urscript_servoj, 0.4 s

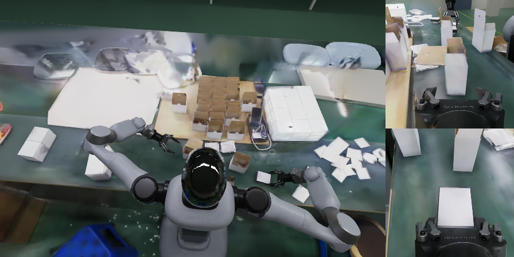R joints -149 16 81 94 27 18 -63, 232 -441 31, 13 59 -80, 98 -21 1, 70. L joints 156 32 -74 -80 -65 -35 63, 376 163 83, -23 -86 -46, -97 26 0, 78. Camera -184 28 1355, 49 3 -87, 8 -100 1
servoj([-2.6020, 0.2732, 1.4138, 1.6392, 0.4700, 0.3167, -1.0977]) # right
rq_move(80) # right
servoj([2.7227, 0.5630, -1.2886, -1.3896, -1.1414, -0.6080, 1.0910]) # left
rq_move(61) # left

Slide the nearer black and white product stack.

servoj([-2.6004, 0.2769, 1.4212, 1.6601, 0.4683, 0.2962, -1.1001]) # right
rq_move(92) # right
servoj([2.7612, 0.6244, -1.2873, -1.4729, -1.0828, -0.5690, 0.9269]) # left
rq_move(59) # left
